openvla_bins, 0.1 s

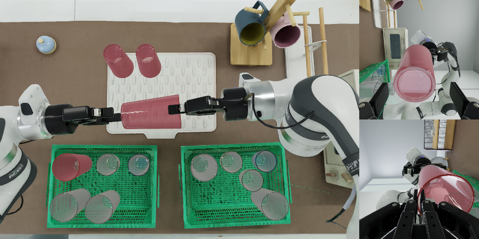R -13 -22 546, -99 9 5, 5 10 99, 6. L -148 -12 577, 100 -8 1, 0 -11 -99, 87. Camera 879, 2 -11 -99

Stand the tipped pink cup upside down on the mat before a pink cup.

128 128 128 128 128 128 0 135 127 128 128 128 128 254
